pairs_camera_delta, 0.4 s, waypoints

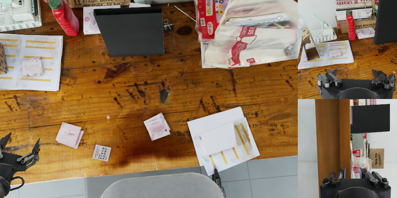R 228 253 1289, -9 -96 26, -1 -26 -97, 36. L -371 114 1119, 15 -63 76, 98 18 -4, 89. Camera 1314, 0 -25 -97

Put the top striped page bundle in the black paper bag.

R: position x=+2 y=-10 z=+1 rotation rx=+0.4 ry=+0.2 rz=+0.1 grip=+1
